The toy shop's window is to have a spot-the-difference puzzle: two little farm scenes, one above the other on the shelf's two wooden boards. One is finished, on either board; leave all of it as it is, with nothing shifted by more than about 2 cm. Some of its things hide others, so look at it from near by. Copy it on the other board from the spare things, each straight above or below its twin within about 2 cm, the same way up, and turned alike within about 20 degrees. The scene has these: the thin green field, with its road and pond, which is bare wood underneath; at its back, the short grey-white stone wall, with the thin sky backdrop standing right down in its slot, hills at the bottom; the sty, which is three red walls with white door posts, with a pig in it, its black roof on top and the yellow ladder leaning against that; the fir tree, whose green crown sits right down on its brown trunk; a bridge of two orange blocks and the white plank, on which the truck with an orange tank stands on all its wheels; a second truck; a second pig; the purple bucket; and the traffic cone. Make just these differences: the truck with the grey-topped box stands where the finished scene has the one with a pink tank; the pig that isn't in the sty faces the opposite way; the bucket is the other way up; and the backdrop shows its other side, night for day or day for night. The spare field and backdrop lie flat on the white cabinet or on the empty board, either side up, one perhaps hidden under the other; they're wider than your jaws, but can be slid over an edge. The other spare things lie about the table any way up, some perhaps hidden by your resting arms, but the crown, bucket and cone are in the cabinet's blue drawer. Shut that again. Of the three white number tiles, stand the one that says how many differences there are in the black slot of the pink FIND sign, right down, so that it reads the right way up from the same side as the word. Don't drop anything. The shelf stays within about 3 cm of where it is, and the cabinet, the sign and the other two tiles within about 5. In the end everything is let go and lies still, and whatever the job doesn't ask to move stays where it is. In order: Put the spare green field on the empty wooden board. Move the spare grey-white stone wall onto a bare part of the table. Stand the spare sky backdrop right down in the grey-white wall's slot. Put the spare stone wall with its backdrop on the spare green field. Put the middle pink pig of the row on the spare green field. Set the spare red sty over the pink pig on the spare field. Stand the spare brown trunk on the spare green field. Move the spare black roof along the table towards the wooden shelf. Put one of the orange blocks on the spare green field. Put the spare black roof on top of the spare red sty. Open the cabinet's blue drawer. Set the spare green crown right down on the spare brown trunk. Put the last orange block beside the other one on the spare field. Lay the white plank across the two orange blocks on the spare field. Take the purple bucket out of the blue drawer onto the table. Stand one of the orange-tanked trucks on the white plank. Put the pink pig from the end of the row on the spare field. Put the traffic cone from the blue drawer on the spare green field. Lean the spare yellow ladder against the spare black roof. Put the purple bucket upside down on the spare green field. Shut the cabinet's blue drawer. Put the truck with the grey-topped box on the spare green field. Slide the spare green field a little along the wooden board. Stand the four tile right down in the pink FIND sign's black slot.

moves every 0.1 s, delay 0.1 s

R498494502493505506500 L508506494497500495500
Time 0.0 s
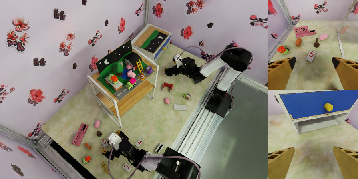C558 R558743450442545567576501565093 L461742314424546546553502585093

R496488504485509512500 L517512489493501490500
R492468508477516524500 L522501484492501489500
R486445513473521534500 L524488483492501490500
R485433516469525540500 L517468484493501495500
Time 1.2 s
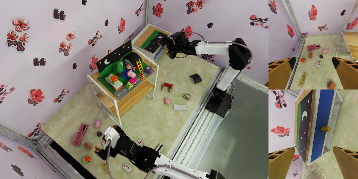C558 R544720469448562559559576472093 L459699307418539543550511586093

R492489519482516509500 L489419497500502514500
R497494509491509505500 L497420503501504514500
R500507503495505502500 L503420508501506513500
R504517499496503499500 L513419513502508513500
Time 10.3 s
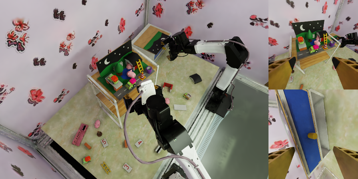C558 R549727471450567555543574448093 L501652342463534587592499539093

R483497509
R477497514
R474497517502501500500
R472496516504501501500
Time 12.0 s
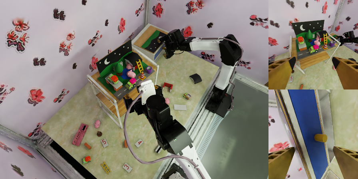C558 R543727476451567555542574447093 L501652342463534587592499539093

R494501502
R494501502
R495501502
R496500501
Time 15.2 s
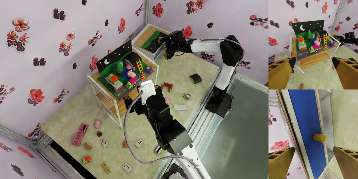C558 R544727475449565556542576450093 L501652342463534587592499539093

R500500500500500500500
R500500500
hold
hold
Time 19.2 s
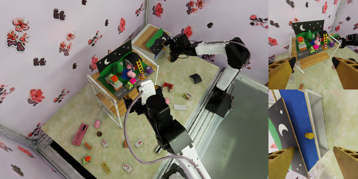C558 R551729470449565556542576450093 L501652342463534587592499539093

R500495500
R498492502
R494485506504500504500
R490479509506500506500
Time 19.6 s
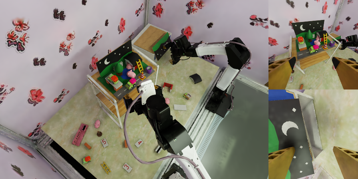C558 R554733467452571552545571446093 L501652342463534587592499539093

R489477510507500507500
R489477510507500507500
R489478510507500507500
R490479509506500506500
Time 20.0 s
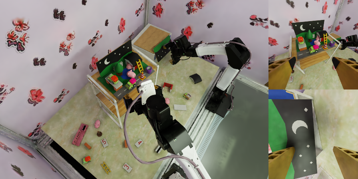C558 R554733467452570553545571446093 L501652342463534587592499539093

R491482507505500505500
R494486505504500504500
R497492502502499502500
R499498500
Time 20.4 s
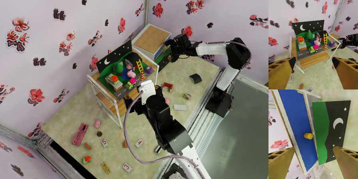C558 R551728469449565556541576450093 L501652342463534587592499539093

hold
R501502499
R501503499
R501503499
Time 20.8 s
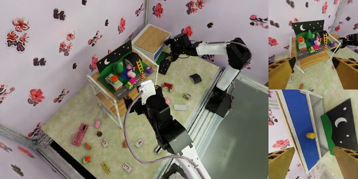C558 R551727470448564557541577451093 L501652342463534587592499539093

R501503499
R501503499
R501504499
R502504499
R502504499
R502504499
R501503499
R501503499
R501502500
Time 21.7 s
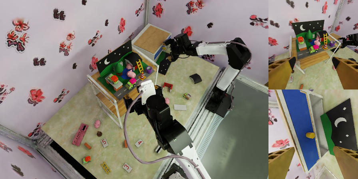C558 R551727470448564556541576451093 L501652342463534587592499539093

hold
hold
hold
R500496500499500499500
R501490499498500497500
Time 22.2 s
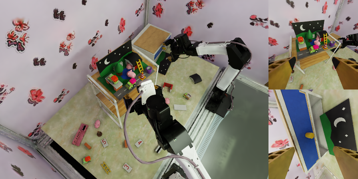C558 R551728469448565556542576450093 L501652342463534587592499539093

R499492499496499495500
R499497498494498493500
R494503500491495491500
R489509503489493489500
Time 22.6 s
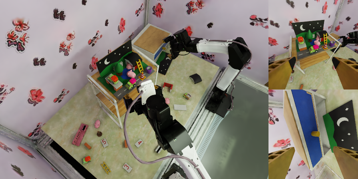C558 R550722471449567554544574450093 L501652342463534587592499539093

R484514507488492487500
R484518507488491486500
R484518508490492488500
R484518509491493490500
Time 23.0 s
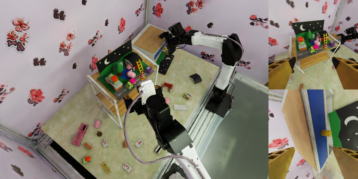C558 R543719475451574547553568449093 L501652342463534587592499539093

R485519510495496495500
R484519511499498499500
R492525504499499499500
R494526502498499498500
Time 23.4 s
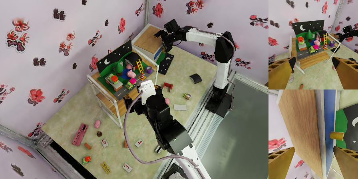C558 R538721479452577543557564449093 L501652342463534587592499539093

R495522501
R496522501
R501520497
R505517494
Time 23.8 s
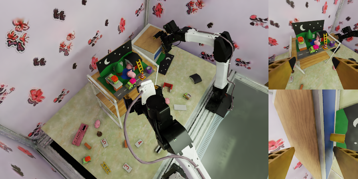C558 R537723480452577542558564449093 L501652342463534587592499539093

R505517494
R503511496
R501505498
R501505498
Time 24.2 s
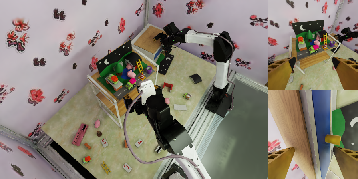C558 R538726479453578541559562448093 L501652342463534587592499539093

R501505498
R501505498
R502504498
R502504497
R502504497
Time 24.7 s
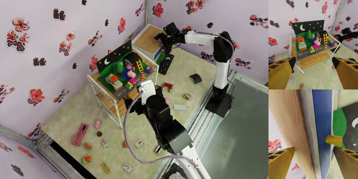C558 R538726479452577542558564449093 L501652342463534587592499539093

R502504497
R502504497
R502504497
R502504497
R502503497
R502504497
R502503497
R502503498
R502503498
R502503498
R502503498
R501502498
R501502498
R501502499
R501502499
R501502498
R501502499
R501502499
R501502499
R501502499
R501502499
R502504499
R503503499500500500500
R506504497
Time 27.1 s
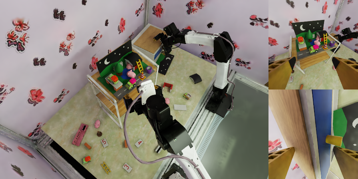C558 R538726479452577542558564449093 L501652342463534587592499539093

R509504495
R510505495
R511505495
R512505495
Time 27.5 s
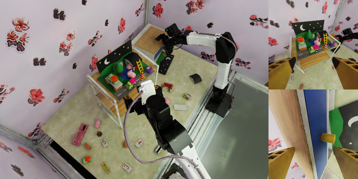C558 R540727476451577542558564450093 L501652342463534587592499539093

R513505496
R513504496
R512505497
R510505499
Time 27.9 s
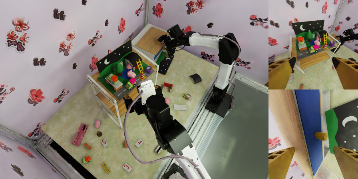C558 R543727474451577541558564450093 L501652342463534587592499539093

R509506499
R510506499
R510507499
R510507500
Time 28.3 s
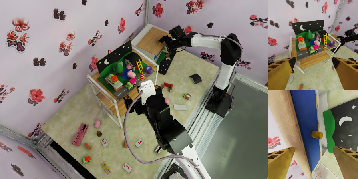C558 R545727472450576541558565450093 L501652342463534587592499539093

R509507501
R508507501
R506507502
R505507502
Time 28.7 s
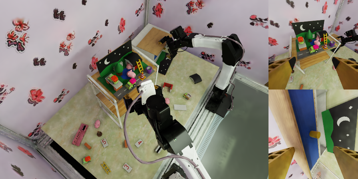C558 R547727472450576541557565450093 L501652342463534587592499539093

R505507502
R505508502
R505507502
R500500500500500500500
hold
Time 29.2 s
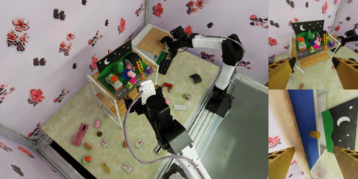C558 R547727472449576541557566451093 L501652342463534587592499539093

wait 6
R501500500
R502501499
R504501497
R506501496
R507501496
R506501496
R504501498
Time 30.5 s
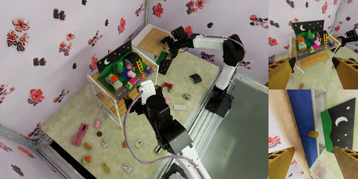C558 R548727471449576541557565450093 L501652342463534587592499539093

R502501499
hold
R501501500
R501502499
R501502500
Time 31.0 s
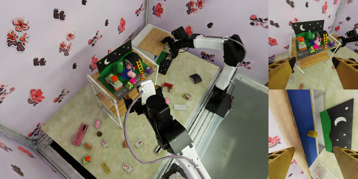C558 R548727470449576541557565450093 L501652342463534587592499539093

R500500500
hold
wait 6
R501494499498501499500
R502488498496502499500
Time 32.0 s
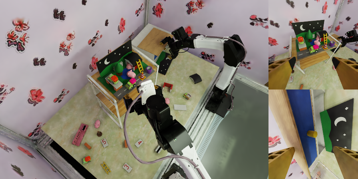C558 R549727470449576541557566451093 L501652342463534587592499539093

R505480498497503499500
R505472500500503500500
R501469504509505504500
R496465508518506509500
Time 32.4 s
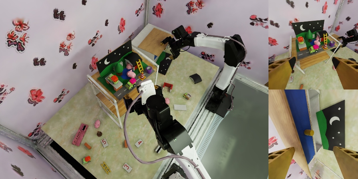C558 R551726468454580537560559447093 L501652342463534587592499539093

R490462509528510514500
R482455513537513518500
R480448504540515524486
R482440496542516529486
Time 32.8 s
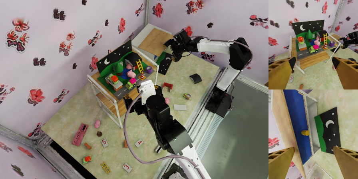C558 R554727465457574552557567452090 L501652342463534587592499539093

R487437489539515534478
R490434488536514537485
R488436498533513540478
R486438503530512541485
